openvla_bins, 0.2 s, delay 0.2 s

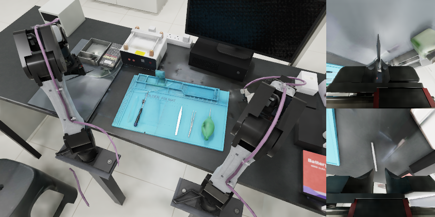R 365 102 822, 8 51 86, 97 -25 6, 34. L -371 -162 992, -3 48 88, -50 -77 40, 9. Camera 783, 0 -57 -82

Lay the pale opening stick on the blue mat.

128 128 128 129 128 128 98 128 129 128 127 128 128 0
